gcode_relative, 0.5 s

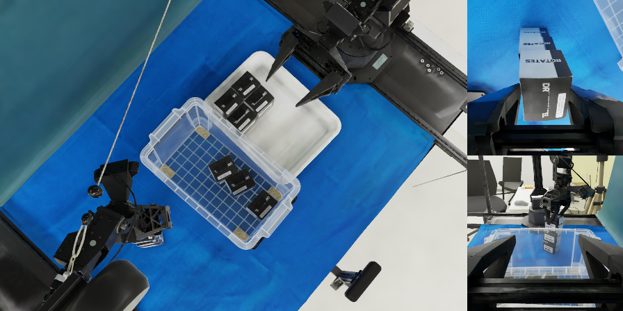R 5 -174 305, 2 100 2, 100 -2 3, 70. L 55 214 148, -8 -8 -99, -60 -79 11, 48. Camera -134 134 1230, 13 -15 -98, -75 -66 0

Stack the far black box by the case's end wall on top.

T2 G91 G1 X1.9 Y-1.3 Z2.2 A-0.3 B-0.3 C0.5 S69.8
